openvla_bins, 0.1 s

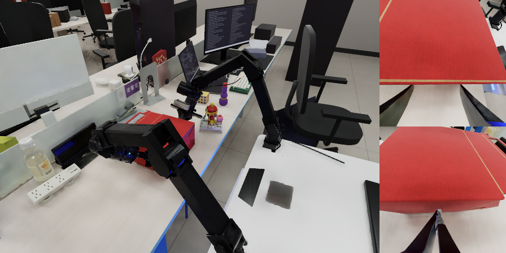R -50 -7 1043, -44 88 -19, -87 -36 33, 0. L -170 123 860, 46 25 85, 87 7 -49, 87. Camera 688, 0 -81 -59

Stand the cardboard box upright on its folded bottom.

129 122 123 129 128 128 0 129 121 123 133 122 136 255
